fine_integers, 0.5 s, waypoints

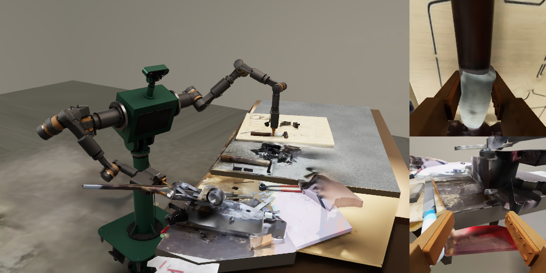R 706 -357 31, 94 26 -23, 26 -96 -1, 46. L 615 553 38, 0 0 -100, -58 82 0, 22. Base. Camera 1773 -1209 774, -66 67 -34, 71 70 0
70568,-35667,3074,-23128,-2980,-18343,4603,61462,55298,3829,9519,-29898,-33,2197,0,0,0

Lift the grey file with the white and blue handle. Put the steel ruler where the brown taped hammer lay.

69606,-31940,3999,-22849,-6567,-15347,4610,61444,55445,3549,9613,-29861,-37,3971,-2,-1,0
